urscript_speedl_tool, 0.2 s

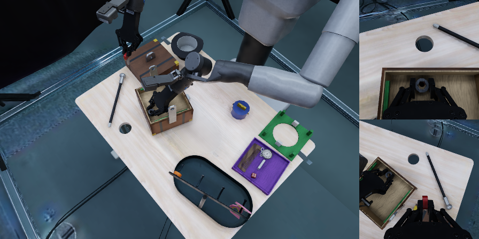R -175 629 564, -25 85 -47, -89 0 46, 9. L -105 802 435, -65 71 -28, -39 0 92, 23. Camera 879, 0 90 45, 100 0 0

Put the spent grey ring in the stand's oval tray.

speedl(in_tool([0.000, 0.000, 0.000, 0.00, 0.00, 0.00]), a=5) # right
rq_move(255) # right
speedl(in_tool([0.041, -0.004, -0.126, 0.00, 0.00, 0.00]), a=5) # left
rq_move(255) # left
